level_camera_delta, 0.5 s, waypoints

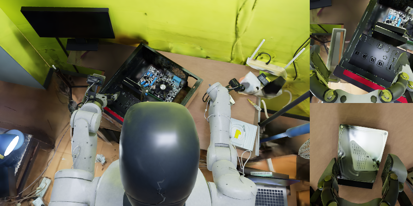R 375 1324 495, 34 91 22, 57 -1 -82, 84. L -243 1084 462, 14 59 79, 98 2 -19, 121. Camera 1352, -1 94 34, 100 1 0

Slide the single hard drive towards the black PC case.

R500512500493518506522
